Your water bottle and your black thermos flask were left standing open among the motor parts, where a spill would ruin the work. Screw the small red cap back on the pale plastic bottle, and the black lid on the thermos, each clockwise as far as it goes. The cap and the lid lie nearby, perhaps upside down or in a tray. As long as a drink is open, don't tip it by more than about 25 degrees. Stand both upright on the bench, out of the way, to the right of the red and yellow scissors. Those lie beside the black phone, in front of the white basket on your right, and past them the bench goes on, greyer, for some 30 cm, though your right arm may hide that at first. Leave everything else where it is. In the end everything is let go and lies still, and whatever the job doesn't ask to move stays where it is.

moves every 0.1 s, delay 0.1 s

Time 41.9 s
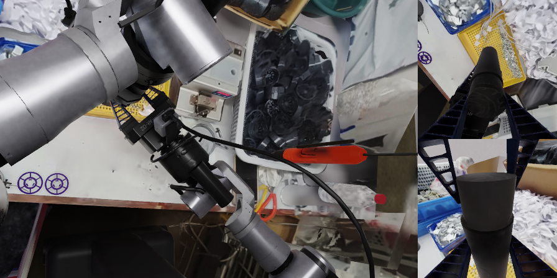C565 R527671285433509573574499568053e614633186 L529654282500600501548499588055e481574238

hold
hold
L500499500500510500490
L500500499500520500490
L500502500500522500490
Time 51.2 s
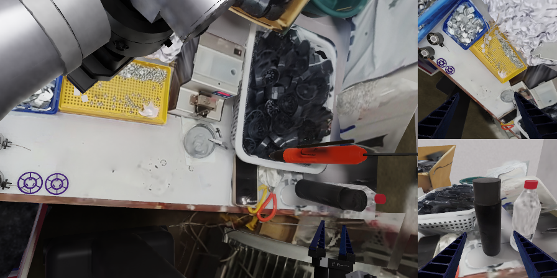C565 R673667205523509597597500476079e631598118 L518630283501600501568499573090e474556235

hold
hold
hold
hold
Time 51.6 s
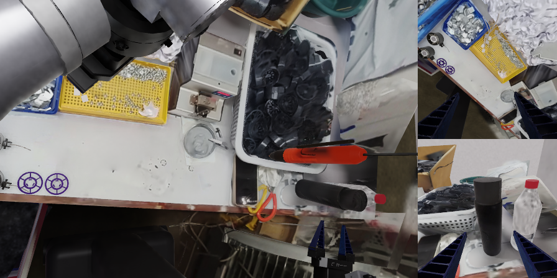C565 R672667205523509597597500477079e631598118 L518630283501600501568499573090e474556235

hold
hold
hold
hold
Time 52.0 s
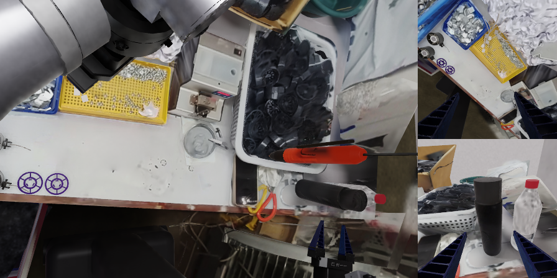C565 R672667205523509597597500477079e631598118 L518630283501600501568499573090e474556235

done
